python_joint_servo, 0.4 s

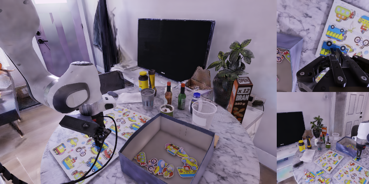R joints 0 8 4 -157 -2 164 -11, 383 27 111, -4 0 -100, -27 96 1, 11. Camera 147 -421 599, 66 58 -48, 64 -77 -6
arm.servo_j([-0.009, 0.140, 0.063, -2.736, -0.039, 2.866, -0.191])
arm.gripper.move(0.011)

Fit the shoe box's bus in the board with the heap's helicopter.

arm.servo_j([0.117, 0.373, -0.033, -2.806, -0.103, 3.208, -0.086])
arm.gripper.move(0.000)
